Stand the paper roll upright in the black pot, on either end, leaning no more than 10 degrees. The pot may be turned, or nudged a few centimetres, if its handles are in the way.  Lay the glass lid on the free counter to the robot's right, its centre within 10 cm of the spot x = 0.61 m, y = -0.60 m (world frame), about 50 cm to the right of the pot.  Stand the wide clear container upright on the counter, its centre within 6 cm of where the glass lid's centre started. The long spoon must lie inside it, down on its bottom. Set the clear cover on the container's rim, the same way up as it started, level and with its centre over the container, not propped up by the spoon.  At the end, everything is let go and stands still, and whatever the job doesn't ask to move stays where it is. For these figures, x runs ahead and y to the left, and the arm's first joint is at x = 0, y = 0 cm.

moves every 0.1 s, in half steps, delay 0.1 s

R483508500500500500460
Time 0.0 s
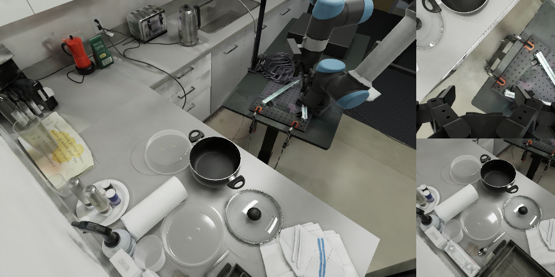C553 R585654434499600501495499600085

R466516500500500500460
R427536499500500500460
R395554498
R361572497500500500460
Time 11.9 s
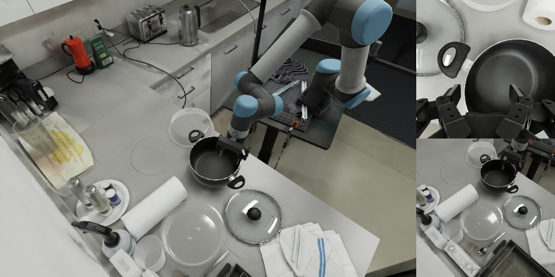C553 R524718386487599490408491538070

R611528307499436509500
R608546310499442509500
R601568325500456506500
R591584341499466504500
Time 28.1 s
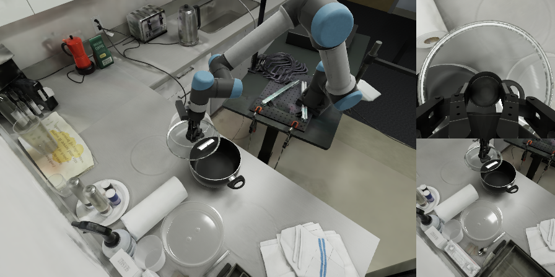C553 R475714427481598494470500596043

R358500679498530501490
R358500679498530501490
R358500679500530500490
R358500679500530500490
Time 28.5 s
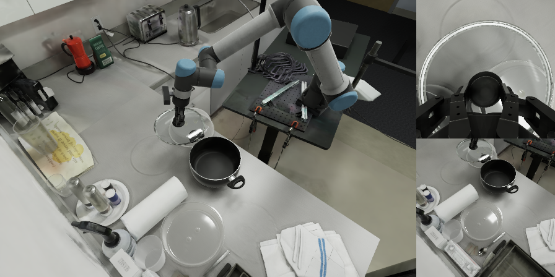C553 R458715448480598496483500598043

R360502678500530500490
R360502678501530502490
R360506678501530502490
R360510678501530502490
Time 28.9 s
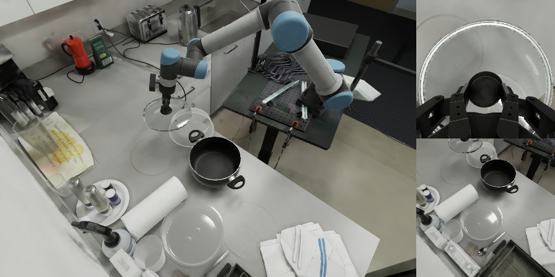C553 R441716469480598499495500600043

R364528677500528500490
R365544674500526500490
R380582656500522500490
R395614638500516500490
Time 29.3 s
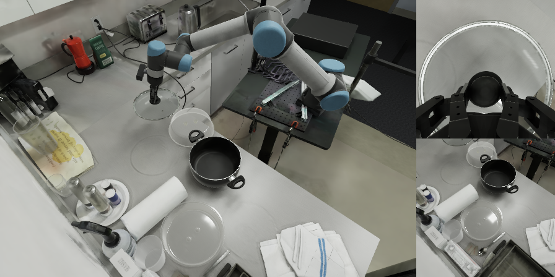C553 R424720489480598501506500600043

R418644608500510500490
R437664584500506500490
R460652555
R476636534
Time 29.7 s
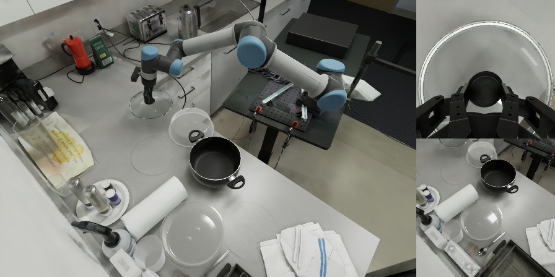C553 R415738502480598502510500599043

R486606520
R491580512
R495550508
R496528506
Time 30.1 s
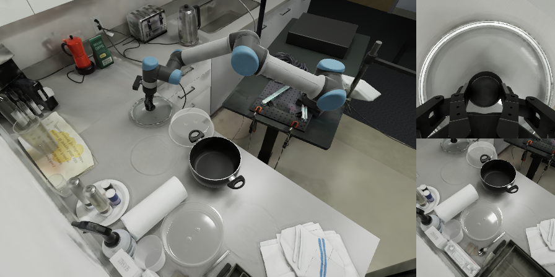C553 R414751504481598502511500599043

R498512505
R498504505
R499504504
R501504504
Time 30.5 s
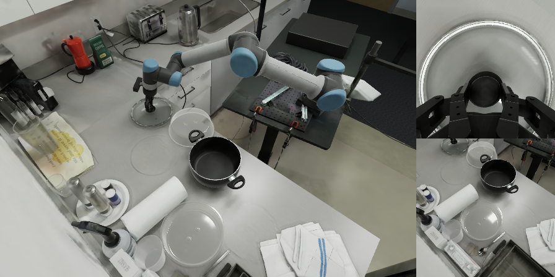C553 R413752504480598502511500599043

R501504504
R501504504
R501504504500500500514
R501504504500500500513
R501504504500500500513
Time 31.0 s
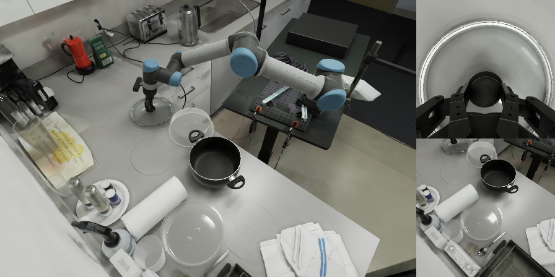C553 R413752504480598502511500599043

R501504502500500500513
R503504501500500500513
hold
hold
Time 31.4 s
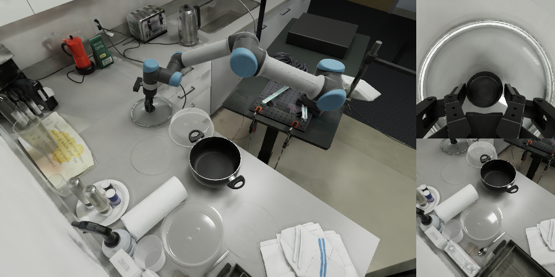C553 R413753504480598502511500599056

hold
hold
R500496500
R498494501
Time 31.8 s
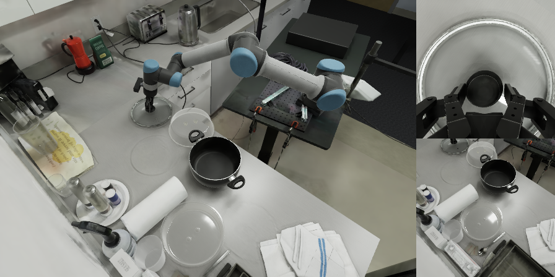C553 R414753504480598502511500599056

R498494501
R499474498
R499454498
R505410490
R510372481500498500500
R526344454503488501500
R542328429503478501500
